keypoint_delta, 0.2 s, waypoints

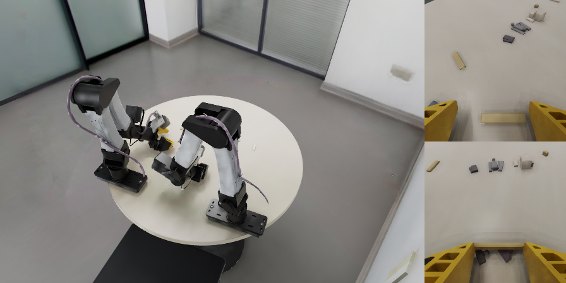R -61 858 749, 28 54 79, 93 6 -37, 50. L -186 850 896, 78 52 36, 40 3 -92, 75. Camera 877, 0 70 71, 100 0 0

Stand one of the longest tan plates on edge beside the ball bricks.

R489492505504490504494495507 L500500500502500495498500504
